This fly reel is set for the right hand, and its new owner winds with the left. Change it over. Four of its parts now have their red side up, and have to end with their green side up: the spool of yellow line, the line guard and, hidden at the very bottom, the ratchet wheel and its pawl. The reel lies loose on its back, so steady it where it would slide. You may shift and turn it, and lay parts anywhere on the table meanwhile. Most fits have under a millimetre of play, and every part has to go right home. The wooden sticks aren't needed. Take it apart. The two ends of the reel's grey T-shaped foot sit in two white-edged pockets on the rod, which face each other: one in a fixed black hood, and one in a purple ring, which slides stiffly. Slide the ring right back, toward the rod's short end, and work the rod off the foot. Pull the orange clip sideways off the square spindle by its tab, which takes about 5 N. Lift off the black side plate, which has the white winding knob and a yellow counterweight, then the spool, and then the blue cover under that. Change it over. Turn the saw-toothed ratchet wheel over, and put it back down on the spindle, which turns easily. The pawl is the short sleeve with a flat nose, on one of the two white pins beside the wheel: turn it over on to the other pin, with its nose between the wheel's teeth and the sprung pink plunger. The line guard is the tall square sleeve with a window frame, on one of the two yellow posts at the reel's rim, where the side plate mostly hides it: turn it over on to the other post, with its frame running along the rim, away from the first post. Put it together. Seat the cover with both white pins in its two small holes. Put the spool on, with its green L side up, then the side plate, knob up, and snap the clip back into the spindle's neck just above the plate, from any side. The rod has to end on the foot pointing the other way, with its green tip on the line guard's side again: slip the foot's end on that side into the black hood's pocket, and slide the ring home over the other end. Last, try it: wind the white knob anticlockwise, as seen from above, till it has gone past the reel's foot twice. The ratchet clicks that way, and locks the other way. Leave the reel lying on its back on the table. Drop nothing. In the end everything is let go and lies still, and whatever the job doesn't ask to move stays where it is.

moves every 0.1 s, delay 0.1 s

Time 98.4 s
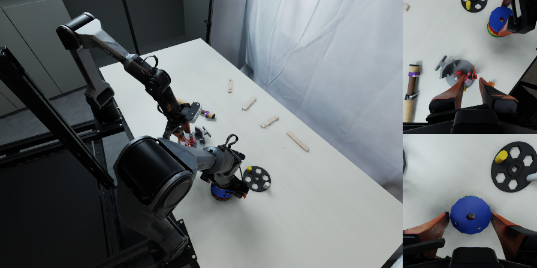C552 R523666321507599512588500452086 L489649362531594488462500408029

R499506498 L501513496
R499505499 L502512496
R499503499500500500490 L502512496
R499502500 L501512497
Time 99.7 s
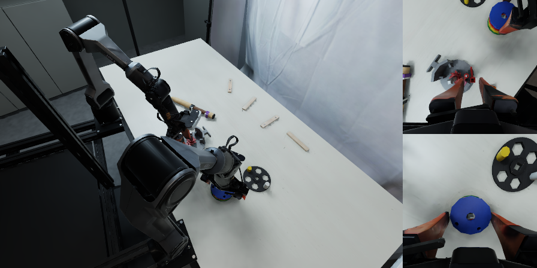C552 R523668320507599512588500452086 L489655360532594488462501407029

hold
hold
hold
hold
R500500500500500500514 L499507498
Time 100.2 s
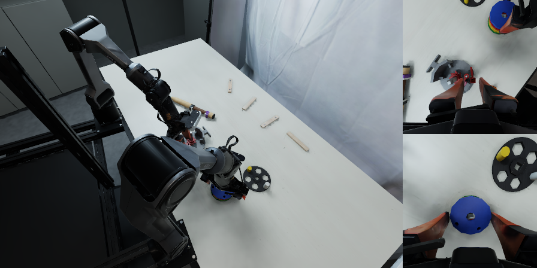C552 R523668320507599512588500452086 L489656360532594488462501408029

R500500500500500500514 L499514496499499501500
R500500500500500500511 L499512497
R500494500 L500510499
R500490500 L500507499
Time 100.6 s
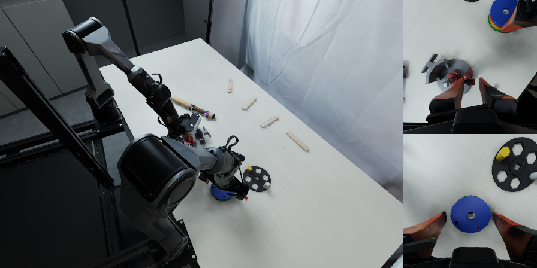C552 R523668320507599512588500452099 L489659359532594488462501408029

R500487500 L500507499
R501485501 L500506499
R502484501 L500506499
R503485501 L500505499
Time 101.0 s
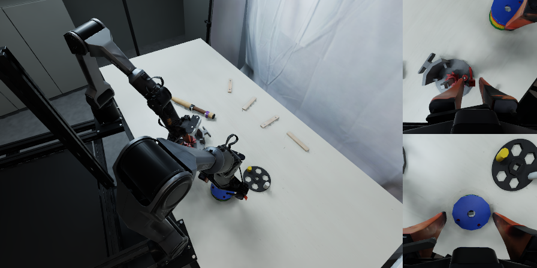C552 R522666320506599511588500452099 L489661359532594488462501407029

R503485501 L500505499
R503486501 L500505499
R503488501 L500503500
R503491501 L499502500
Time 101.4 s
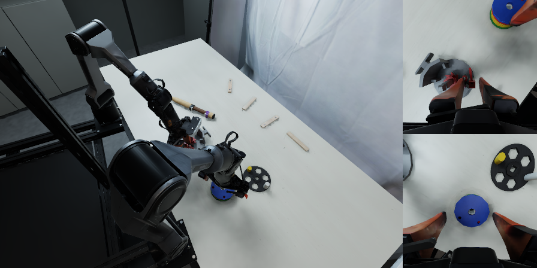C552 R522663320505599512588501452099 L490663359532594488462501408029

R504493500
R504494500
R504494501
R504494500
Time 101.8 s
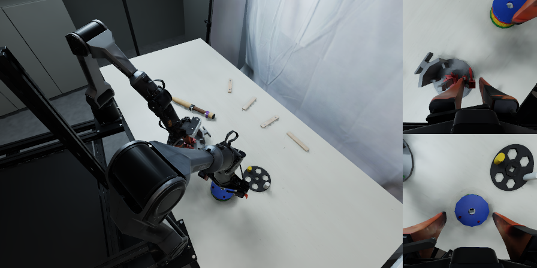C552 R522662320505599512588501452099 L489663359532594488462501408029

R503495500
R502497500
R501498500
hold
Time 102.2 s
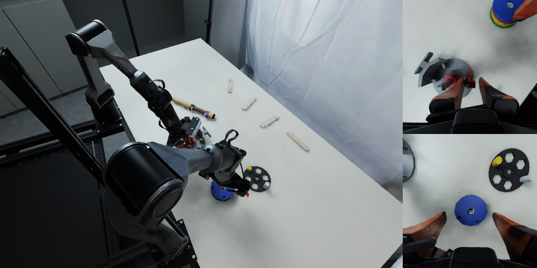C552 R523661321506599512588500453099 L489663359532594488462501407029

hold
L500500500500500500471
L500500500500500500471
L500500500500500500486
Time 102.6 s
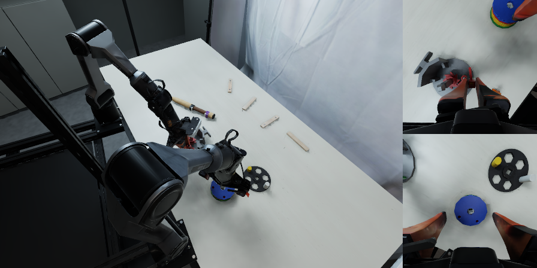C552 R523661321507599512588500452099 L489663359532594488462501407013

L500500500500500500488
L500500500500500500488
L500500500500500500488
L501489500500500499490
L502478499
L501470500
L500464501
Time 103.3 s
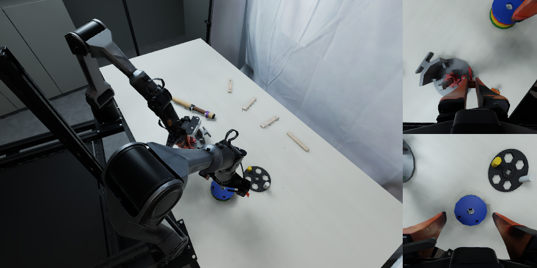C552 R523661321507599512588500452099 L489661359532594488463501407012

L500473501
L500483501
L500491501
L500493501
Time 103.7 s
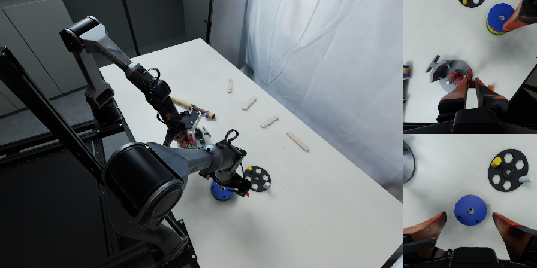C552 R523661321507599512588500452099 L489655359532594487462500407012

L501493501
L501493501
L501494501
L501496500
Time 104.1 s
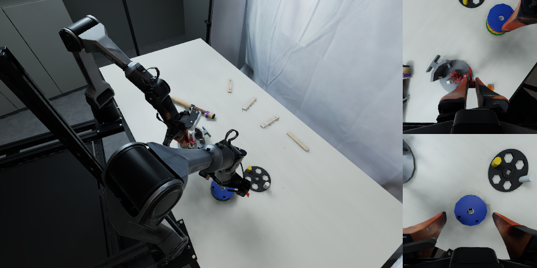C552 R523661321507599512588500452099 L489654359532594487462500407012

L501498500
hold
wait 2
L499494503495494502490
L499488506490488503490
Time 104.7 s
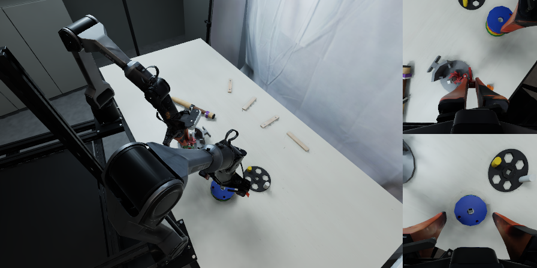C552 R523661321507599512588500452099 L489653359532594487463500407012

R497494508504507502494 L499483508486483504490
R494487516509513505494 L498482507484481505490
R491482523512517508490 L497482506483481505490
R489480526514519510493 L497481505482481505490
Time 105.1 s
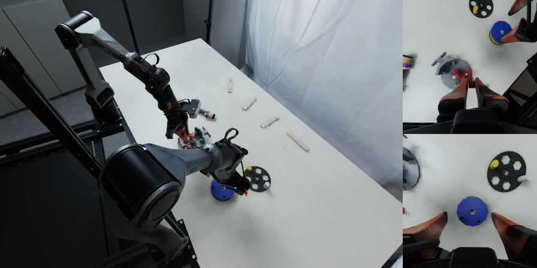C552 R522658323506599516584504446092 L489647361532592480480486403012

R488478527514519511490 L498480504481482504490
R488476527515519512492 L497481504481482505490
R488474528515518513489 L497480504481483504490
R488472529516517513493 L498479503481483504490
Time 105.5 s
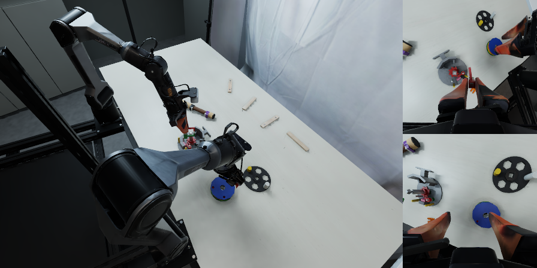C552 R519651332500595531569522432078 L490639363535588469500466406012

R488469529516516514490 L499477503480484503490
R488467530516515514492 L499475503480484503490
R488465530517514514489 L500473503479484502490
R487463529517513515492 L500472503479485502490
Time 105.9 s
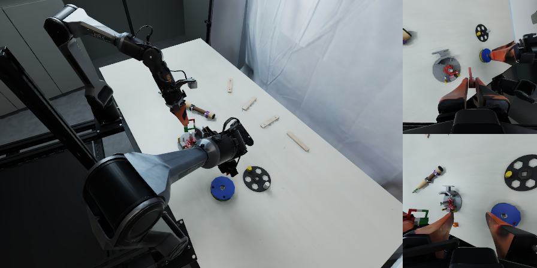C552 R516641341493588547552543426065 L490630364541581458517448417012

R487459528518512515489 L501470503478485501490
R487456527518511516492 L501469504478486501490
R487454526518510516490 L502467504478486500490
R487452526519510516493 L502466505478487499490
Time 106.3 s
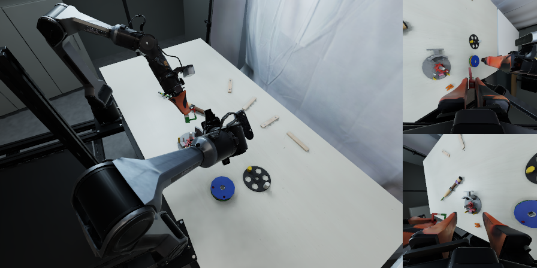C552 R512628349488576564533564430051 L491619366550570448530430435012

R486449524519508517492 L502464506478487498490
R486447523519507517495 L501462507477488497490
R485444520520505517500 L501460508477488497490
R485442517520505517500 L500459509477489496490
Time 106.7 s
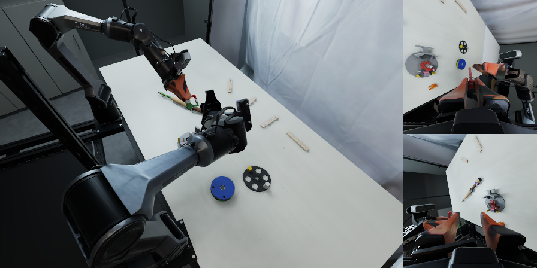C552 R508612357483559579514581443042 L493606369561554442535416458012

R485440514520503517500 L499457511477490495490
R484438512521502517500 L499456512477490494490
R483436509521501517500 L497455513477491493490
R483435506521500517500 L496454514477491492490
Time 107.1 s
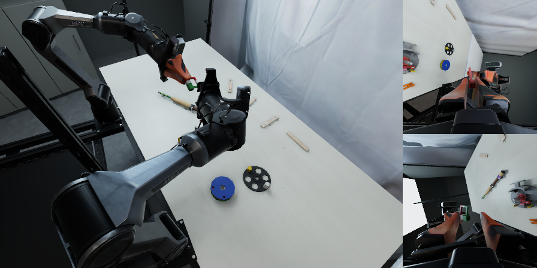C552 R503593361478537590496592462042 L493591373572535440532407484012

R481441514519499515500 L494452515477491491490
R480448522517498513500 L494451516477492490490
R486467519511498509500 L496468511484495494490
R495484512506500505500 L498485505491498497490
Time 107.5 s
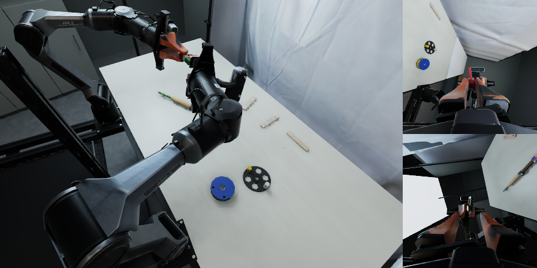C552 R496575365472514595482596480042 L491575379581513443522403509012

R502497507502501503500 L499497502495499500490
R503501505
R503502505
R503502505
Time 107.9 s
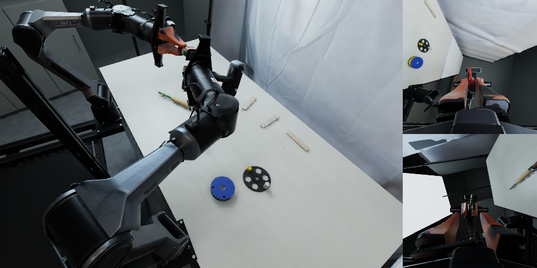C552 R495572367471511595480597483042 L491573379582509443520403514012

R503502504
R501501502
hold
hold
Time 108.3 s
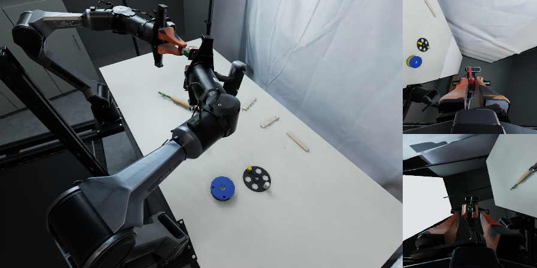C552 R496572368472510596479596484042 L491573380582508443520403516012

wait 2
R498502506
R496502511
R497501509
R498500509501501501500
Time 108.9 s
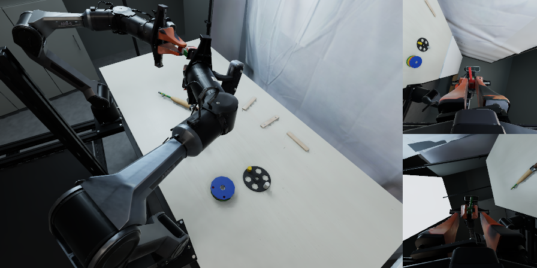C552 R495573370472510595478596483042 L491573380582508443520403516012

R498498509
R499498510
R499498507
R499498507
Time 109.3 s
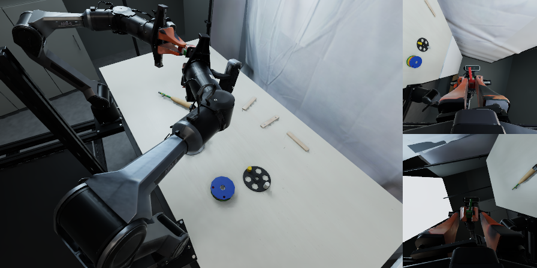C552 R495574373473510596477596484042 L491573380582508443520403516012

R498497507
R499497509
R499497507
R500497504
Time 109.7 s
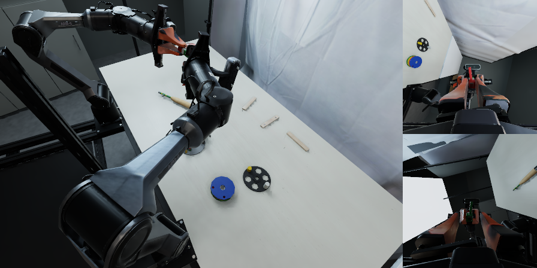C552 R495574375473510596477596484042 L491573380582508443520403516012

R500497501
R500497500
R500497500
R500497500
R500497500
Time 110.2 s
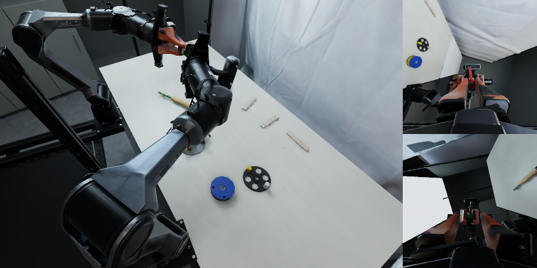C552 R494574376473510596477596484042 L491573380582508443520403516012

hold
hold
hold
hold
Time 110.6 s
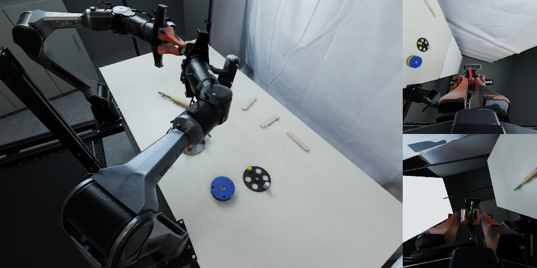C552 R494573376473509596478596484042 L491573380582508443520403516012

R500500500500501500460
R500500500500501500460
R500500500500500500475
R499500499500500500489
